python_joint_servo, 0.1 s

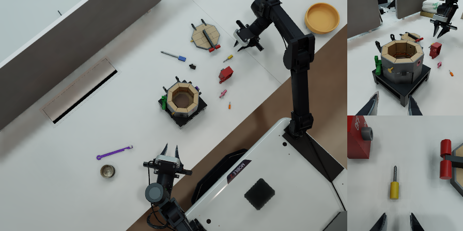R joints -25 139 121 -84 -40 -113, 434 -389 49, 10 65 -76, 99 -13 2, 26. L joints -5 54 32 6 48 15, 291 154 223, 58 -79 -20, -81 -59 -2, 33. Camera 204 200 1200, 17 -13 -98, -69 -73 -2
right.servo_j([-0.441, 2.423, 2.111, -1.468, -0.702, -1.980])
right.gripper.move(0.026)
left.servo_j([-0.082, 0.940, 0.562, 0.104, 0.836, 0.269])
left.gripper.move(0.033)

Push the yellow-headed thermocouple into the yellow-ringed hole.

right.servo_j([-0.446, 2.432, 2.104, -1.486, -0.729, -2.007])
